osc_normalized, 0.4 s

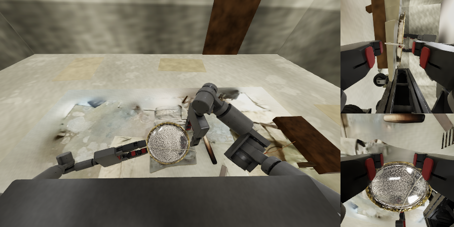R 546 -168 330, 12 -1 -99, -98 -18 -12, 106. L 475 158 297, 32 -95 -5, -9 -8 99, 106. Base. Camera 137 -1 1030, 67 -3 -74, -2 -100 2

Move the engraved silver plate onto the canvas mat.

[0.000, 0.104, 0.002, 0.000, 0.000, 0.000, -1.00, 0.000, 0.000, 0.000, 0.000, 0.000, 0.000, -1.00, 0.000, 0.000, 0.000]
